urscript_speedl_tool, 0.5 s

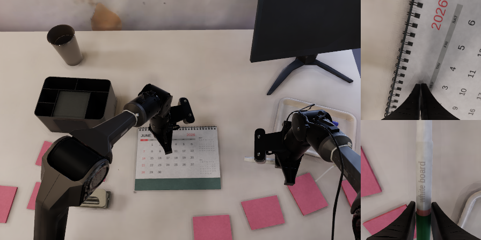R 249 774 257, -1 100 -2, 12 2 99, 16. L -69 833 361, 1 100 2, 26 1 -96, 0. Camera 849, -2 90 44, 100 2 0

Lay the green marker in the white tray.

speedl(in_tool([-0.209, 0.159, 0.023, -0.03, 0.02, 0.31]), a=5) # right
rq_move(255) # right
speedl(in_tool([-0.007, 0.066, -0.046, 0.04, 0.04, 0.00]), a=5) # left
rq_move(255) # left
